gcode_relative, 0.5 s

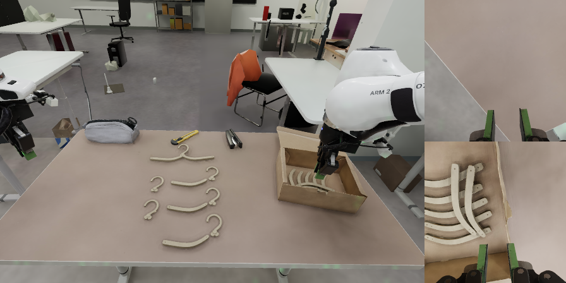R 367 -329 136, -3 0 -100, -95 30 3, 20. L 374 506 182, 0 0 -100, -51 -86 0, 29. Camera -75 4 577, 80 -2 -60, 0 -100 3

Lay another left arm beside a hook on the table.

T1 G91 G1 X31.7 Y-79.2 Z-49.9 A0.1 B-1.6 C-8.4 S20.0
T2 G91 G1 X0.0 Y0.0 Z0.0 A0.0 B0.0 C0.0 S28.7
